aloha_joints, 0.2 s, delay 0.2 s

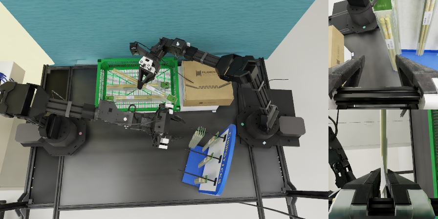R joints -29 38 -24 82 91 -13, 128 83 233, -84 52 -13, 11 -8 -99, 3. L joints -7 3 18 12 8 0, -60 -71 251, -9 -88 -48, -97 19 -18, 47. Camera -251 1 1032, 33 -1 -95, -4 -100 0
[-0.124, 0.046, 0.319, 0.202, 0.133, 0.004, 0.83, -0.507, 0.670, -0.425, 1.428, 1.594, -0.232, 0.05]

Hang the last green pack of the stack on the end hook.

[-0.079, 0.051, 0.104, 0.058, 0.645, 0.214, 0.84, -0.507, 0.670, -0.425, 1.428, 1.594, -0.232, 0.00]
